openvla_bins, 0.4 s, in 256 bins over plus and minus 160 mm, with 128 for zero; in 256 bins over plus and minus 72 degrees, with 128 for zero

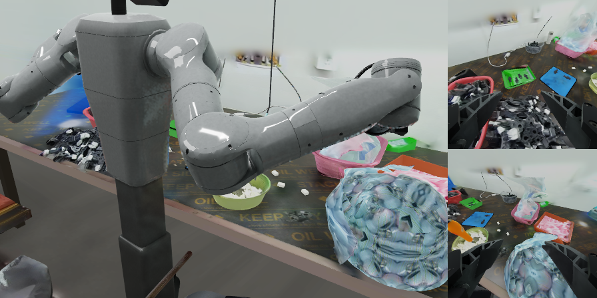R 328 -40 864, 18 19 97, 98 8 -19, 79. L -351 -263 1440, 68 42 60, 48 36 -80, 75. Camera 626, 0 -92 -40

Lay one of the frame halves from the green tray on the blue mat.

128 128 128 128 128 128 255 186 151 191 121 117 134 177
